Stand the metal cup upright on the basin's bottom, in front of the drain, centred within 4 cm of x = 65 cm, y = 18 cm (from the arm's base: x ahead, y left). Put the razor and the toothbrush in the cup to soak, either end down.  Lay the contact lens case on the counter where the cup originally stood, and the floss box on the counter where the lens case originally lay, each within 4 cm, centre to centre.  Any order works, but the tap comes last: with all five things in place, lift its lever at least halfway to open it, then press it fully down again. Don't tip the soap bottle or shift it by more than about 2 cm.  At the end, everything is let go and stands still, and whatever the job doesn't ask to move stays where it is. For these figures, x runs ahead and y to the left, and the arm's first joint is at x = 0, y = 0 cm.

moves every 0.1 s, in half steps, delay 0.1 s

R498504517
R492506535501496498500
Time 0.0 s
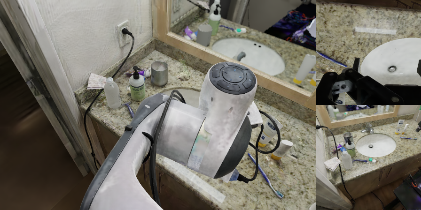C550 R536646331508598520418495556089e479564212

R487512566503494499495
R480514594503492499495
R475518625504490500492
R471520648504488500500
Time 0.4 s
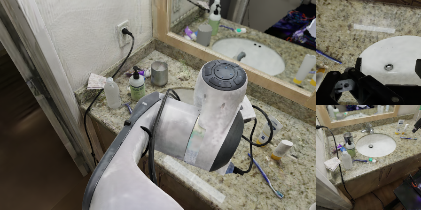C550 R534648338509597522415496553083e482561216

R468526663504488500491
R468528672502488501500
R468530676502488501492
R468530679504488502500
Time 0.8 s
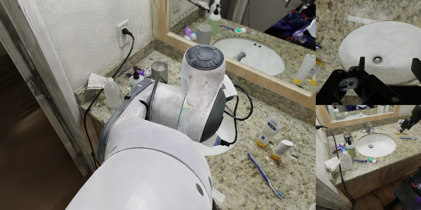C550 R529651358509596525411496546074e489554233

R470530680504488500491
R473530679504488497495
R473530679504488497492
R470530680505488498495
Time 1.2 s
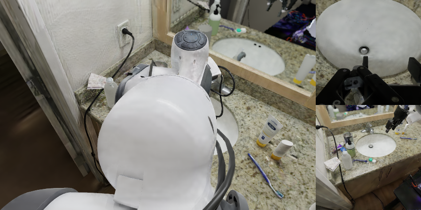C550 R524656381507596528408496539065e497552255

R472530681505488498492
R472530681506488497495
R472528681506488497492
R471528682506488497500
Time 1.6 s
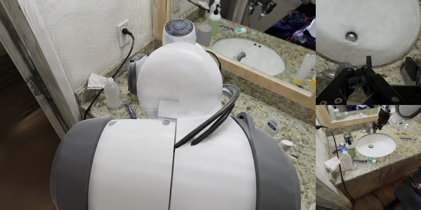C550 R518661407507595530405498530055e505557277

R470528680508490498493
R473528674506490497500
R478526661506490497494
R482522650505492496500
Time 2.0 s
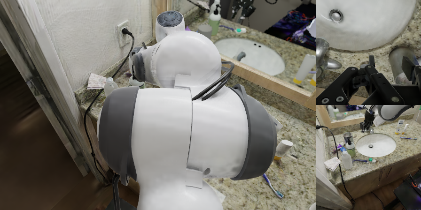C550 R513665429506594535403498522048e509566295

R488518630502494496494
R491514616500496496500
R496510598501496494500
R499508586501496494500
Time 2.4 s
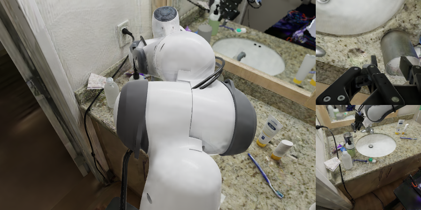C550 R510668445505593536402498519042e511576307

R503504561500496496500
R506498540
R510494524
R510492515
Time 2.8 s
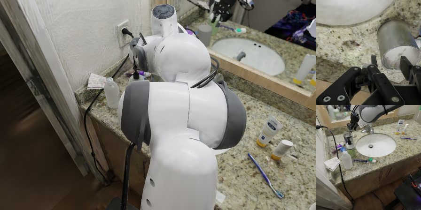C550 R509670451504593537402497518042e511581312

R508492511498498495500
R507492508498498495500
R507494508
R504498505
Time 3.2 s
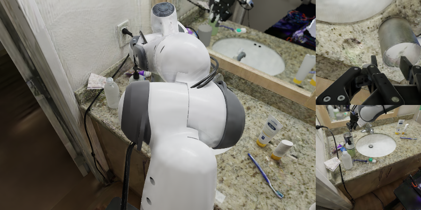C550 R509669452506593537402499518042e510582312

R503500504
hold
hold
hold
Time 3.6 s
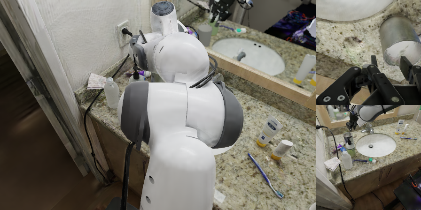C550 R510669453506593537402500517042e510583313

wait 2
R503512511
R505522523
R504536530
R502546533
R503552529
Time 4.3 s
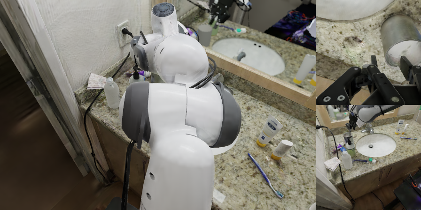C550 R510672455507593536402500518042e510585315

R502554526
R501548523
R502542522
R500526521
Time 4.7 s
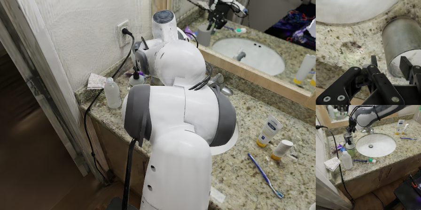C550 R511680456507594534402501518042e510591319

R499514518506500501500
R499504515506500501500
R500500513506500501500
R500498513506500501460
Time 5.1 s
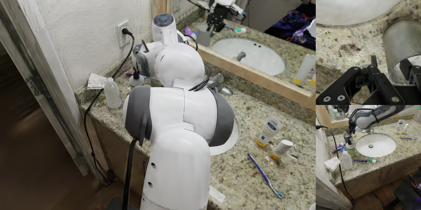C550 R511683457507594534402501517042e510593320

R499498511506500501460
R499500511506500501462
R499500511506500501471
R501500507504500500480
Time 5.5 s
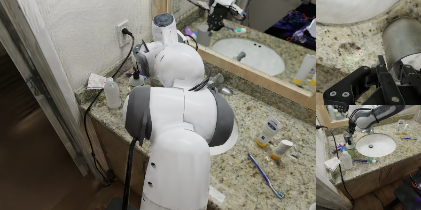C550 R511683458507593535402500517016e510593320

R500502504502500501489
R500502500502502501494
R500502500502502501494
R500502500500502500494
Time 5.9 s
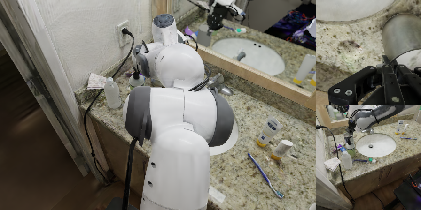C550 R511683459507593537401500517006e510593320

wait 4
R499484497
R499466497
R499450497
R500432496
R499438493
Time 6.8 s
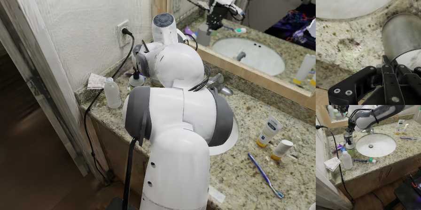C550 R511681460507592538402500517006e510593320

R499450490
R498464487
R498476487
R498478487
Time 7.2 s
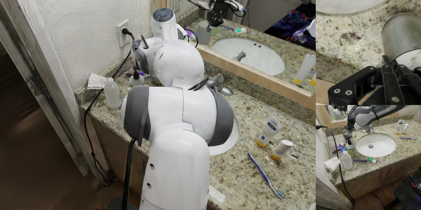C550 R511677460508592538402501518006e510592319

R497478489
R496478491
R495482493
R496490495
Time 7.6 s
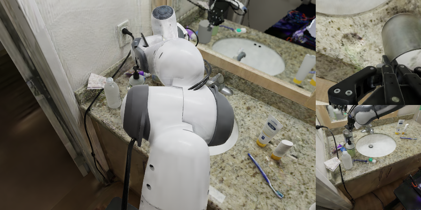C550 R511675459508593537402501518006e510591319

R496500498
R498506499
R501506498
R500506500
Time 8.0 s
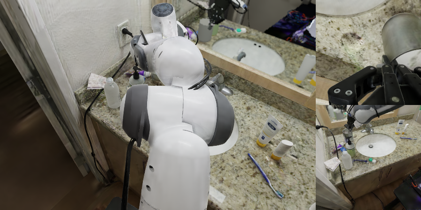C550 R511673459507593536402501519006e509590318

R500506500
R500506500
R502506501
R502504501
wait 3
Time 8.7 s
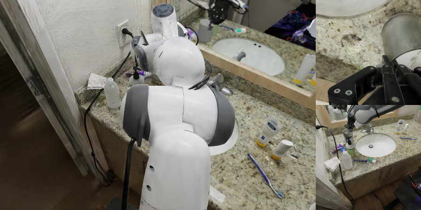C550 R511674458507593536402500519006e510590318

hold
R507502488499504502494
R514502471498512504494
R524504447495524504494
R531502426494534503494
R541500404492548502494
R548500387491556504494
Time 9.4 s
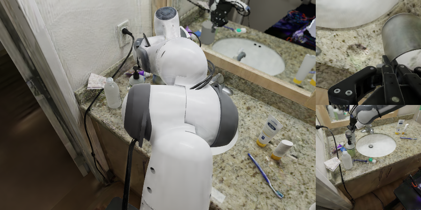C550 R514677452508595531405498530006e510587316

R554502381490560501494
R554504381491560500494
R551510386492556498494
R548514392494552499494
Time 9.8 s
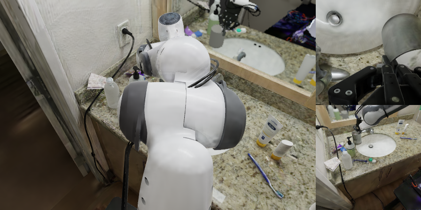C550 R522681438514596523416499555006e510580310

R550520395495552497494
R554526397495552497494
R557534404497554494494
R561540410497554494494
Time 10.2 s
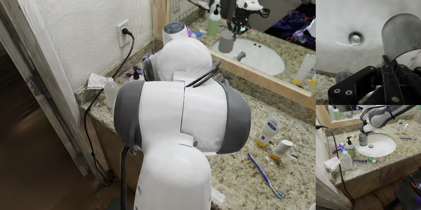C550 R529686426518597515430502571006e509576307

R556540423500550491494
R552536435501548489494
R548532446501546489494
R544530453502544488494
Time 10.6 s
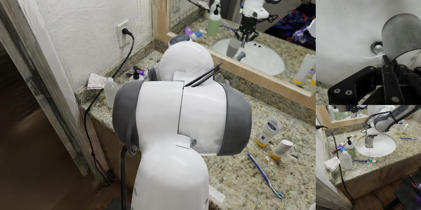C550 R538695413522597506451505587006e509575306

R544534465503534490494
R545542472503524490494
R544550483503514490494
R544556490505510491494
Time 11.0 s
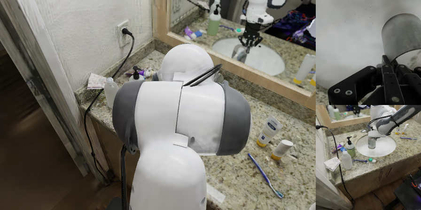C550 R543702408524597502463507593006e509576307

R541558500504506493494
R540560506504504493494
R535554510504504493494
R532546513504504493494
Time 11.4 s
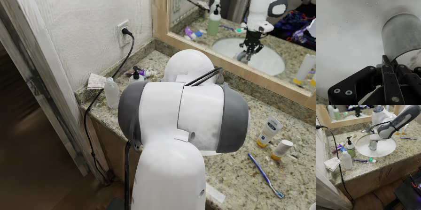C550 R546710406525597502464507593006e511579310

R528536515504504493494
R526528519504504493494
R523522520504504493494
R521520520504504493494
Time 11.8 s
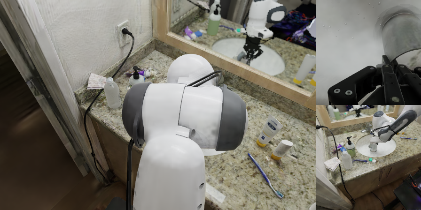C550 R548718405525597502464507593006e511583313

R519514519504504493494
R519508519504504493494
R518504517504504493494
R517504514504504493494
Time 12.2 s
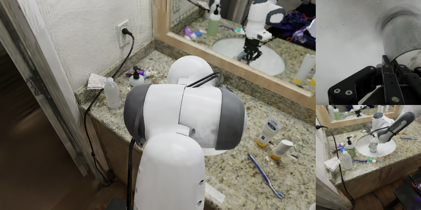C550 R548719406525597502464507593006e512584314

R517502514504504493528
R517502514504504493528
R517502514504504493528
R515504510503502495523
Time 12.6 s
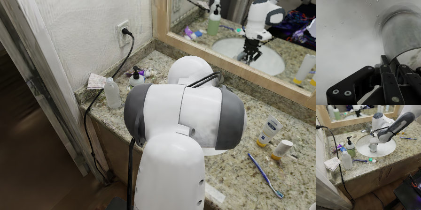C550 R549719407526597503465507593020e512585315

R508502507502502496515
R503502504501500498506
hold
hold
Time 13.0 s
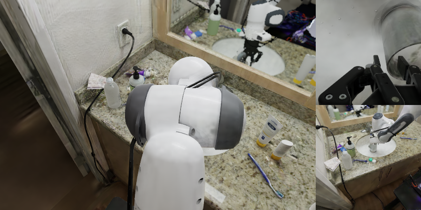C550 R551720408527596503466506594034e512586315

hold
hold
hold
hold
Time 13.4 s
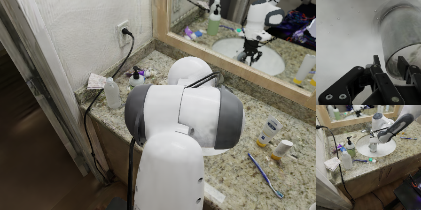C550 R551720408527596504466506594034e512585315

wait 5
R495482497
R490464497
R484444496
R480428491
R468424480496496500500
R457426470494492503500
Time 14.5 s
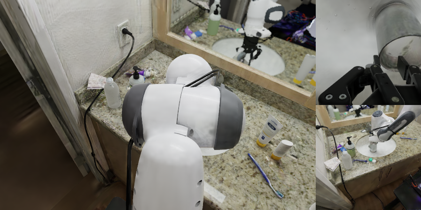C550 R549713411528596506465504594034e510583313

R439440458490478506500
R428454449489466508500
R410460439488452509507
R397462435487442511506
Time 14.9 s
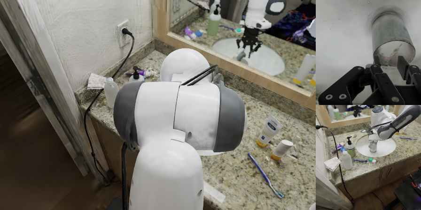C550 R540706409526596507454506588036e508577308

R386460433489434512508
R382456433493428512500
R381456430496426511507
R382454429496424511500
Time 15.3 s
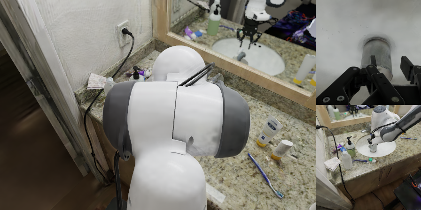C550 R524702403519598509430507571045e507571302

R385456431499426511505
R389456432499428511500
R402458437501434507505
R412462440503440506500
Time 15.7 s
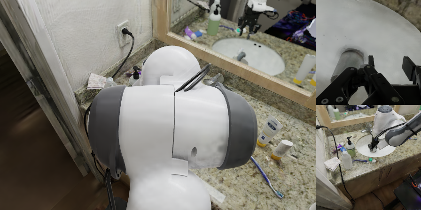C550 R506698397511598514409504541050e505565294

R422464446503446506505
R428468449504448505500
R432468454504450505500
R434470455505452503500
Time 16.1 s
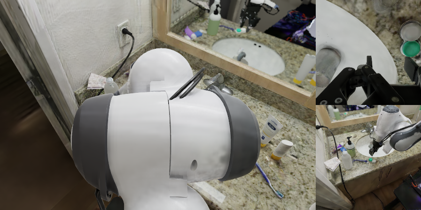C550 R492694391504598518401501515055e503561287

R442472459504458502500
R452474462504462500500
R474480472504474500500
R491484479504484502500
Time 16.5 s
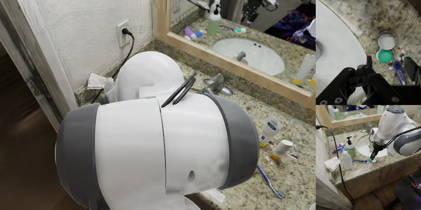C550 R482691387499598520400500496055e501559283

R504488484502492501500
R507490488
R504490489
R504490489
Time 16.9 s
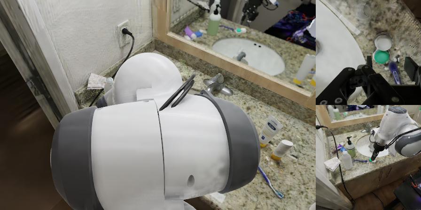C550 R481691386499598520400500492055e500558282

R503492490
R502492492
R500496496
hold
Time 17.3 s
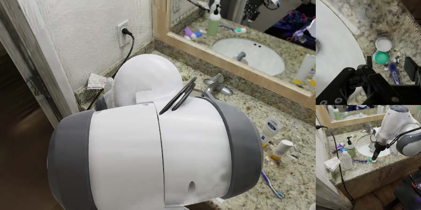C550 R482689385498598521400500491055e500557280

hold
hold
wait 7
R502520505500494500500
R503538511500488500500
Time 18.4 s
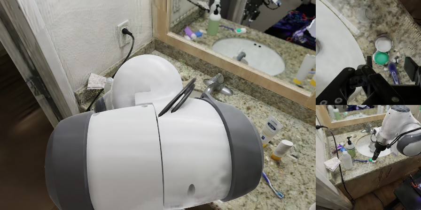C550 R482689385498598521400500490055e500558281

R504554514500484500500
R506566515500482500500
R507564517498486499500
R506558519498492499500
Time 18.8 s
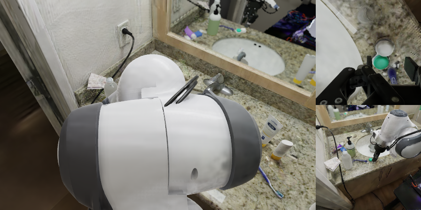C550 R482695385496598521401499484055e502559284

R504548523
R503540524
R500530521
R498522520
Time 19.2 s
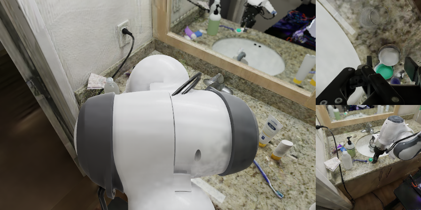C550 R483702386495598520402498482055e503562290

R498514517
R497508514
R497506514
R498506512
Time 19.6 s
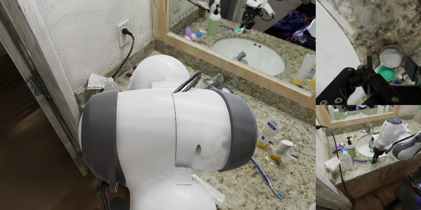C550 R483703387495598520402499481055e504563292

R497506510501502498460
R499506506501502498460
R500504504500502500460
R501502503500500500460
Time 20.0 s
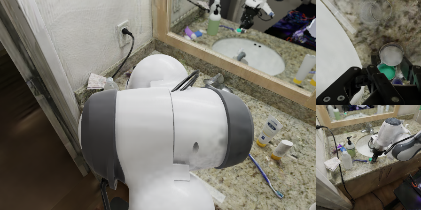C550 R482704388496598520402500481038e503564293

R500502500500500500462
R501502498500500500462
R502502496500500500462
R501502498
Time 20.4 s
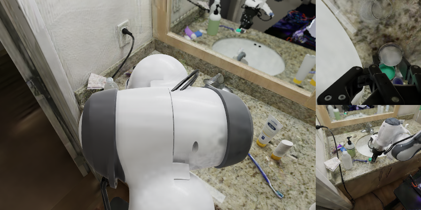C550 R482704389496598521402500481038e503564293

R502502496
R501502498
R501502498
R514482496
R526460494
R537442491
R543424487
R531434481
R518450476496496498490
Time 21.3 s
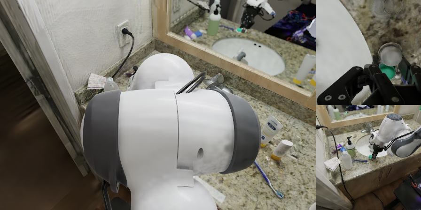C550 R488698391496597522401499483038e504562290

R505468471496496498490
R500480470494494499490
R499484472494496499490
R502484476496496500490
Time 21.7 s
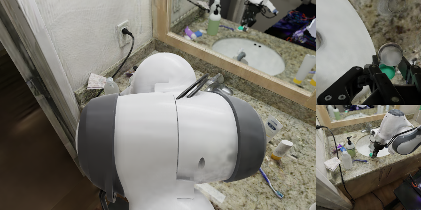C550 R488697390496598521401500483038e504561287

R502482480
R503486486
R502492492
R502498496
